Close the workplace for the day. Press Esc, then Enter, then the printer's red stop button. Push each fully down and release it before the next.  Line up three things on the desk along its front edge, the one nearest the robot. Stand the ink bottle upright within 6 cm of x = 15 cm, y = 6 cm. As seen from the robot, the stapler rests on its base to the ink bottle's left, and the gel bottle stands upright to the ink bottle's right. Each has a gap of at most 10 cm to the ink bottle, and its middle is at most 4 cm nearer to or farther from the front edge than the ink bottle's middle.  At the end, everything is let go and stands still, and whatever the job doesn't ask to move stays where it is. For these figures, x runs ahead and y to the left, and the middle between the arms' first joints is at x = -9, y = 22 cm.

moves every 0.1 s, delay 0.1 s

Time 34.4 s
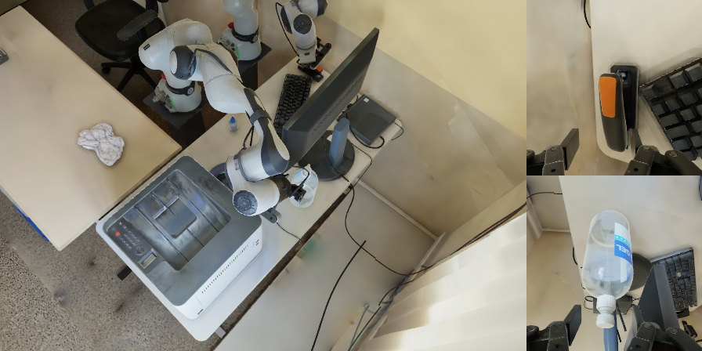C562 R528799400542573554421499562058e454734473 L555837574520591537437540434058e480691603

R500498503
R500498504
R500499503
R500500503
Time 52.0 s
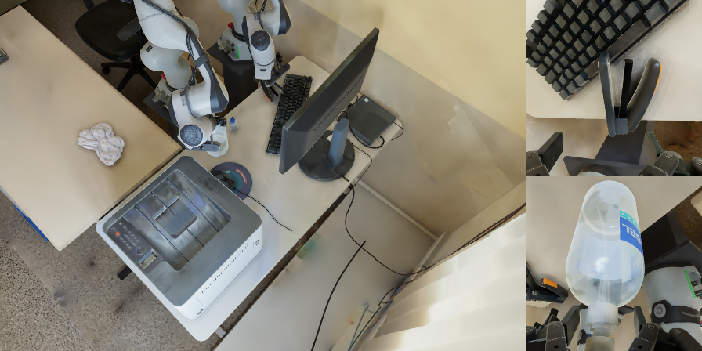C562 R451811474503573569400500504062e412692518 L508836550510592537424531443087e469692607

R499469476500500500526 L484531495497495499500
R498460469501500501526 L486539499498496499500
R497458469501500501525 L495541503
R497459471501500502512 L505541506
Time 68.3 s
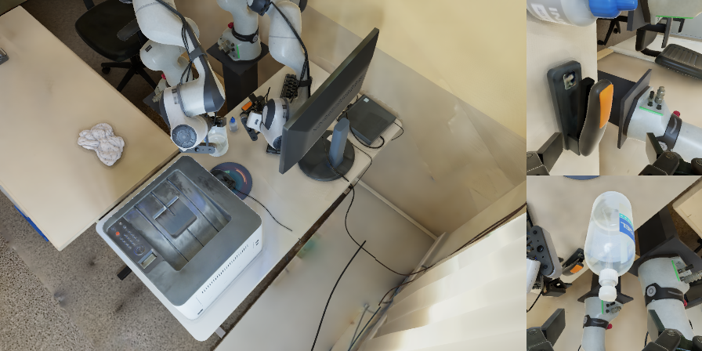C562 R450791461503572569400500504088e415692516 L491841518470543585459414530087e512731546

L501451503
L500461505
L499470507
L499483508
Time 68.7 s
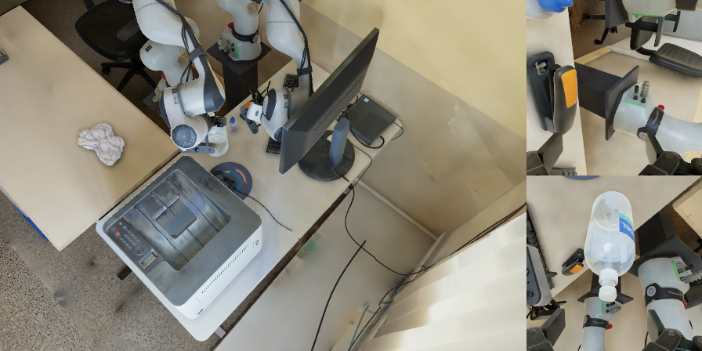C562 R450791461503572569400500504088e415692516 L491827516471545585459414531087e510724550

L499493508
L499499508
L499501508
L499501507
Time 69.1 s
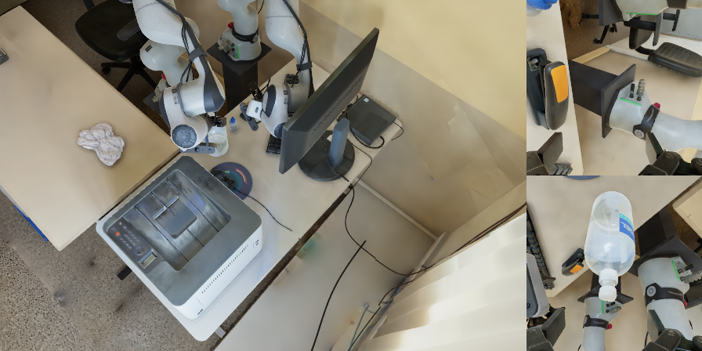C562 R450791461503572569400500504088e415692516 L492824517471545585458414531087e509721551

L499501506
L499500504
L500500503
hold
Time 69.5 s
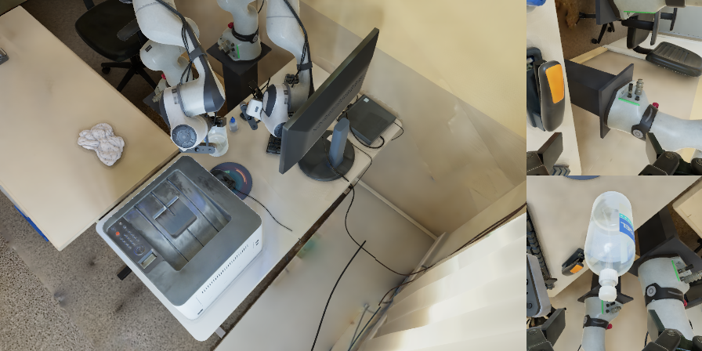C562 R450791461503572569400500504088e415692516 L491824518470544585459414530087e509721552

hold
hold
L500502499
L500502499
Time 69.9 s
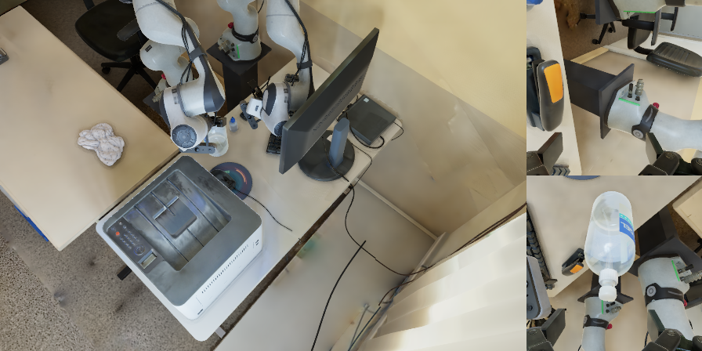C562 R450791461503572569400500504088e415692516 L491823519470545584459414531087e509720553

hold
hold
hold
hold
R500506492495490501460
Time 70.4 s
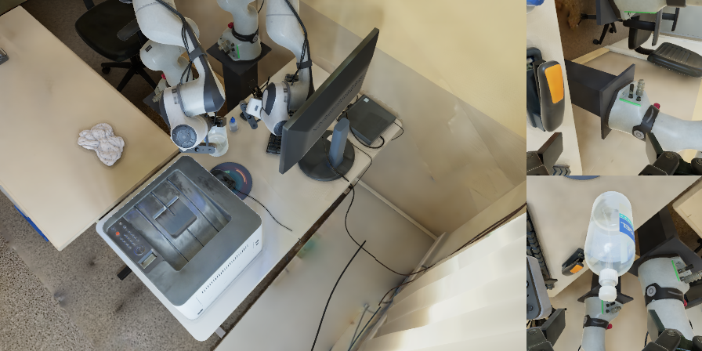C562 R450791461503572569400500504088e415692516 L491824519470545584459414531087e509720553

R499512483491480502460
R498521475486471503460
R498528469484465504460
R497536468483463504470
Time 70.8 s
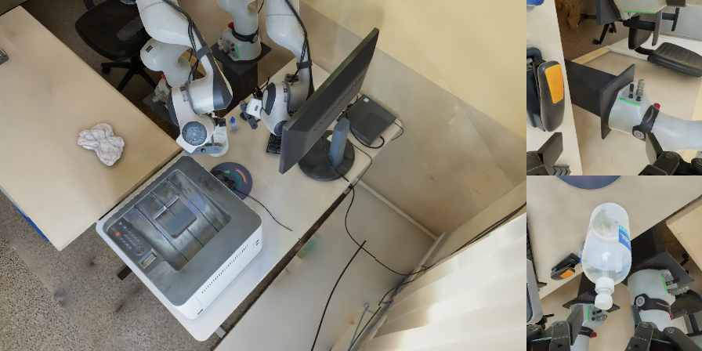C562 R450793457492577563401500488051e417693515 L491824519470545584459414531087e509720553

R495542468483463503477
R491557472484465502491
R487570479485468501500
R485578488488473500500
